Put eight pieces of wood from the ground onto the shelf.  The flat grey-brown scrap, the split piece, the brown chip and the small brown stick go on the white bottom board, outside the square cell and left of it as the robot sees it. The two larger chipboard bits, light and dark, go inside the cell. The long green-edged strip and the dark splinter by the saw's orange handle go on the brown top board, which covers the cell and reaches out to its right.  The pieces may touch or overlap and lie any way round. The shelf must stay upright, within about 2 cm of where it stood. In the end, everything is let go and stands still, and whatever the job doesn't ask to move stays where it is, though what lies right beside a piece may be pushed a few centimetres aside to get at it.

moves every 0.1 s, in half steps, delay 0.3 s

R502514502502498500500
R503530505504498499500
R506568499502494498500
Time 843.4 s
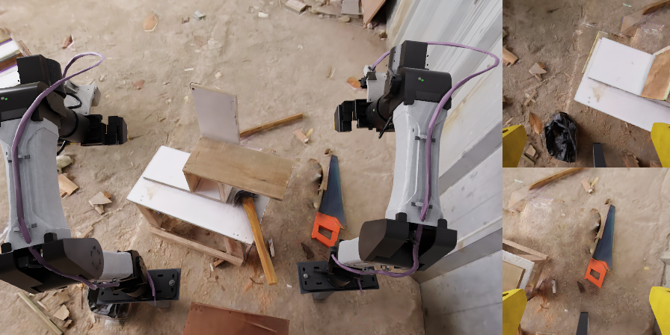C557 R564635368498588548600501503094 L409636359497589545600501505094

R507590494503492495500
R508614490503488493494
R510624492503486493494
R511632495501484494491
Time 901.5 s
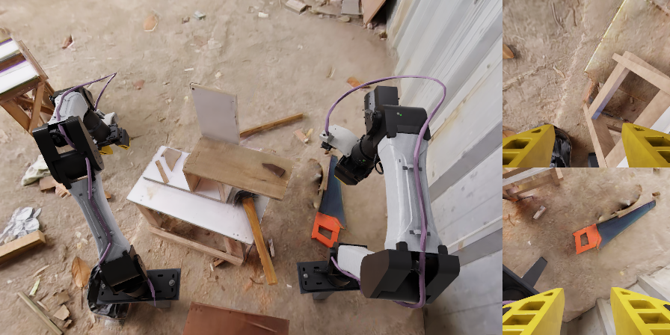C557 R557654348492597524563486577035 L380710399515599504595484525052

L388640496503442524500
L393642489501444522505
L395642487501448522500
L396642486501452522500
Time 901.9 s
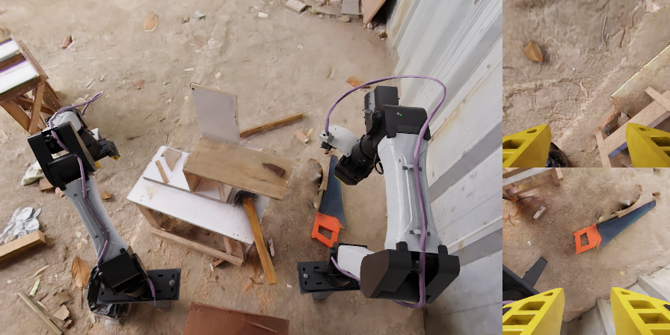C557 R557654348492597524563486577035 L365731398507599508586490550058

L397640490501456522500
L410624502503464522500
L424610507502472520500
L444586508502482516500
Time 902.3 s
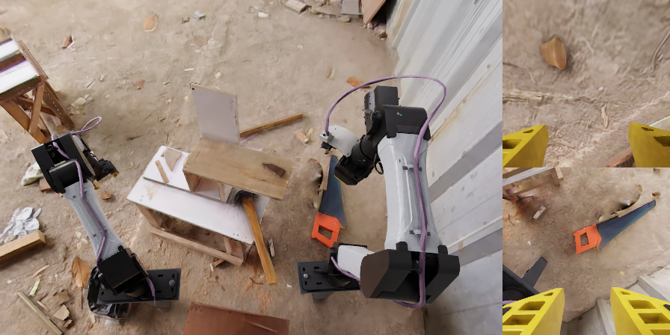C557 R557654348492597524563486577035 L355758393502600505572495569061

L456572512501490514500
L463556508501494512500
L466546506501496512500
L469532501498496511500
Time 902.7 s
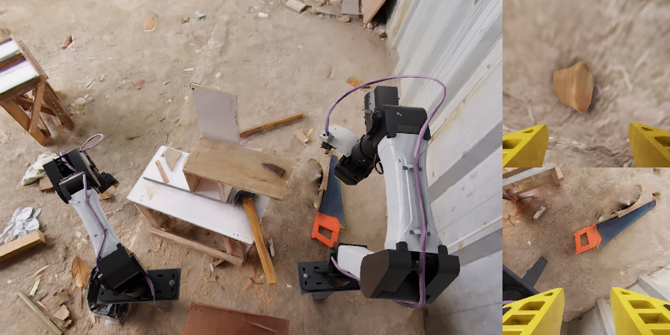C557 R557654348492597524563486577035 L350776393498600505565497576061

L469522501498496511500
L470514496498496511500
L479514488495496507500
L482514484495496507500
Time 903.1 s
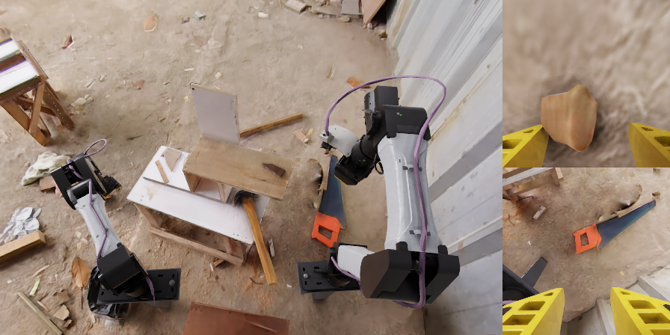C557 R557654348492597524563486577035 L348782395496600507565497576061

L482514484495496507500
L484514483495496507500
L484514483495496505500
L486514483495496505500
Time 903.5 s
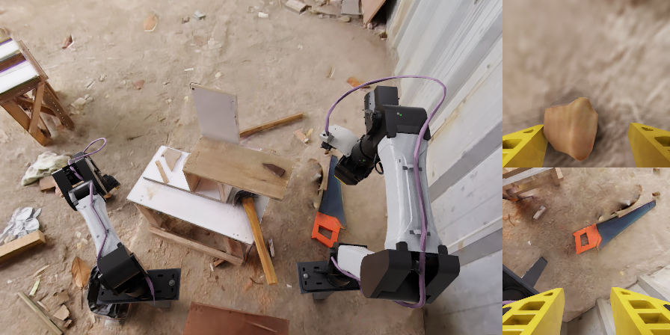C557 R557654348492597524563486577035 L347782396496600508565497576061

L488514484495496503500
L493514485495498503500
L497512486
L503512485
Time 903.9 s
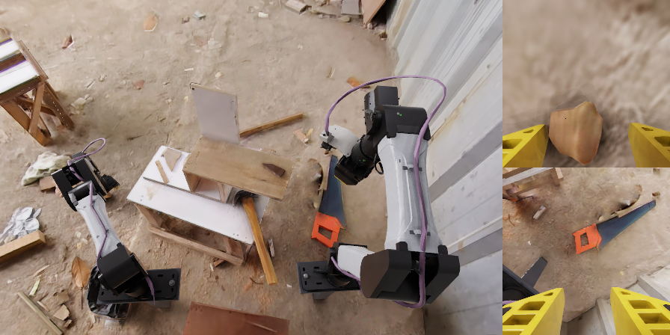C557 R557654348492597524563486577035 L346782396494599508564498577061

L503512485
L503512485
L503512487
L503512487
L503512487
L503512487
L503512487
L503512487
L503512487494500501462
L503512487494500501462
L505512485494500499478
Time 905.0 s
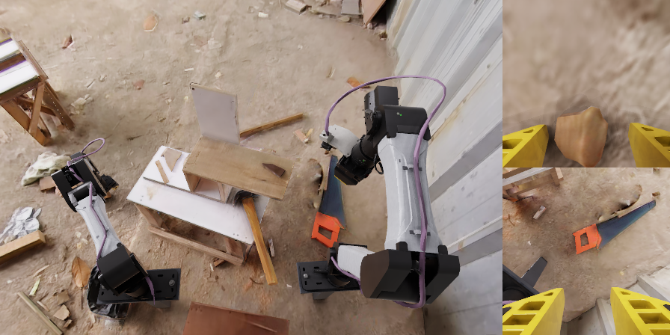C557 R557654348492597524563486577035 L345782396493599508564498577061

L507512484494500499487
L507512484494500499487
L507512484494500499487
L505502485494500499490
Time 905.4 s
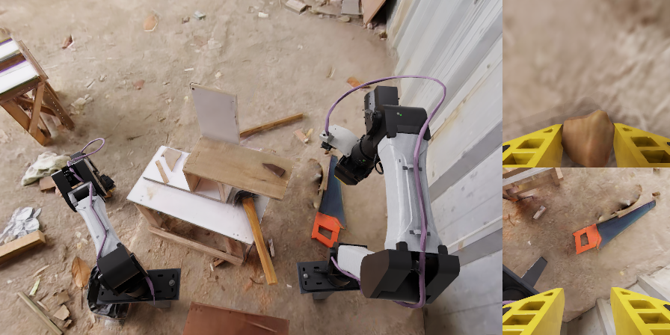C557 R557654348492597524563486577035 L344782396492599509564498577036

L505490487493500497490
L502472489494500499490
L501454494494500499490
L502422491494500499490
L503390497
L502374508
L488362536511502502490
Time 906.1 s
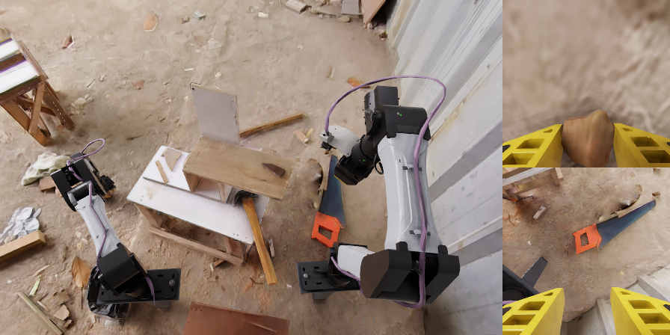C557 R557654348492597524563486577035 L345782393492600505563501577036

L476370557518502506490
L473386561520502506490
L478406556519502504490
L482418549517502502490
